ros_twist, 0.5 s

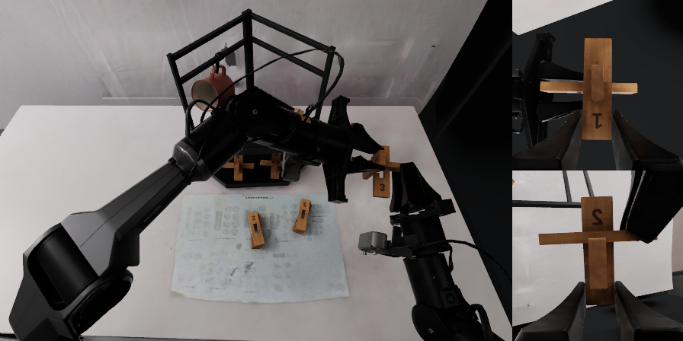R 286 -237 312, 94 16 31, -32 3 95, 24. L 289 -175 347, 6 -89 -45, 94 -9 32, 24. Camera 10 2 715, 57 2 -82, 2 -100 -1

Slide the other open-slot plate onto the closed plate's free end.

right_twist: {linear: {x: 0.002, y: -0.001, z: -0.003}, angular: {x: 0.01, y: 0.01, z: 0.00}}
right_gripper: {position: 0.012}
left_twist: {linear: {x: -0.002, y: -0.018, z: -0.001}, angular: {x: 0.00, y: 0.00, z: 0.00}}
left_gripper: {position: 0.012}
